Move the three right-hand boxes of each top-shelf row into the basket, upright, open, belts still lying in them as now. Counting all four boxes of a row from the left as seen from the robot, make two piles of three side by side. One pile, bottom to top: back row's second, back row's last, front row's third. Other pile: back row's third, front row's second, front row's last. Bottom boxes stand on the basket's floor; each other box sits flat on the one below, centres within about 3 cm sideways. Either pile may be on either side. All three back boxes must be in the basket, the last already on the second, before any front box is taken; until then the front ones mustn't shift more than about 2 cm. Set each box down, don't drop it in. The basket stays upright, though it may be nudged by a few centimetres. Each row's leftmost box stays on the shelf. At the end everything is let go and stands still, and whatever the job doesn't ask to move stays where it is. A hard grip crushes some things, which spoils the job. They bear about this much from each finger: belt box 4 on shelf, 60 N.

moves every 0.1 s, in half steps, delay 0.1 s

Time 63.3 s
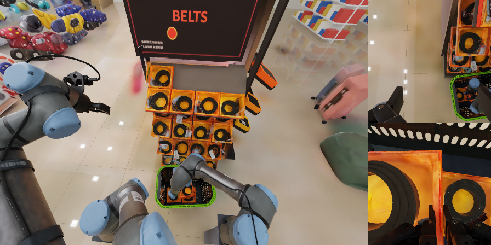C550 R498901352506595470401502485011 L409620366504588548599502490088

R541586490498520502490
R531562489498514502490
R520538494498510502490
R510516497
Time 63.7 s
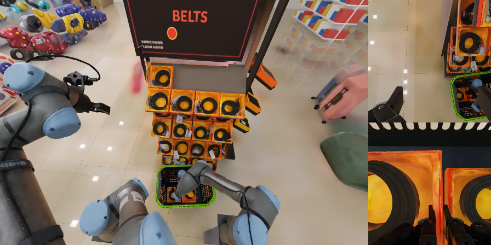C550 R504914350502595469400501495011 L409620366504588548599502490088

R504504500
R500500500
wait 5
R500504500
R500506500
R500506500
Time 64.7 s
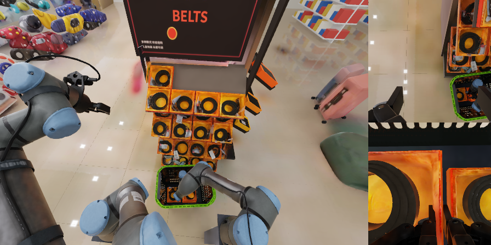C550 R504915350501595469400500496011 L409620366504588548599502490088

R502504500
R502506500
R502506500
R500506500
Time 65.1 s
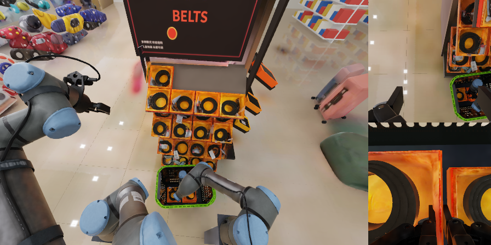C550 R504916350501595469400500496011 L409620366504588548599502490088

R500506500
R500506500
R502506498
R502506498
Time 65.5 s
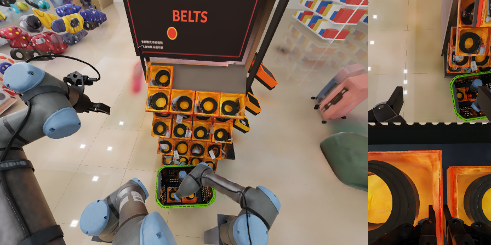C550 R504917350501595469400500496011 L409620366504588548599502490088

R502506500
R500506500
R500506500
R500506500
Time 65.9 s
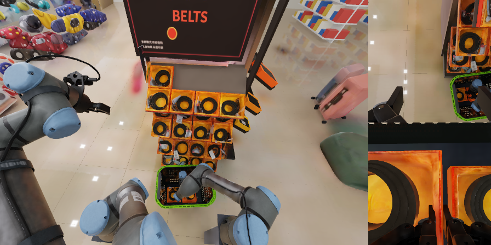C550 R504918350501595469400500496011 L409620366504588548599502490088

R502504498
hold
hold
hold
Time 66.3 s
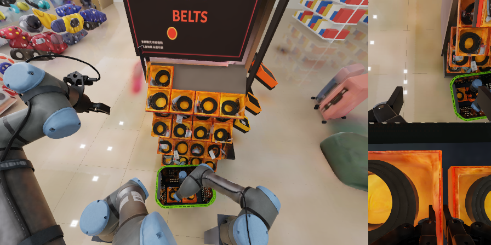C550 R505918350501595469400500496011 L409620366504588548599502490088

hold
R500500500502500500514
R500498500502500500514
R500498500500500500514
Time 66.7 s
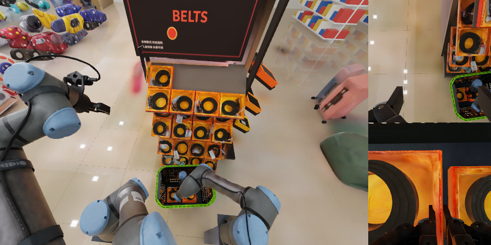C550 R505918349501595470400500496019 L409620366504588548599502490088

R498494504500500500505
R498494504
R500492502
R498484502
